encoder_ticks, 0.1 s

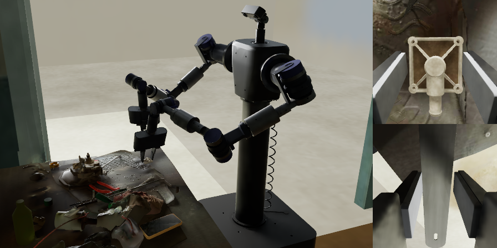R joints 146 -87 -105 -70 6 137 -43, 477 -225 110, -11 -27 -96, 92 -39 0, 25. L joints 28 87 -26 -68 -58 77 9, 524 -22 64, 6 -34 -94, -98 -18 0, 43. Camera 929 1680 879, -32 -88 -34, -94 34 0
3714,1056,848,1249,2111,3602,1563,25,2370,3036,1755,1280,1384,2919,2154,43

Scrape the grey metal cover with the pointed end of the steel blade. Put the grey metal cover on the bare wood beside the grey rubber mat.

3702,1045,868,1254,2100,3584,1609,0,2381,3029,1758,1247,1394,2931,2127,0
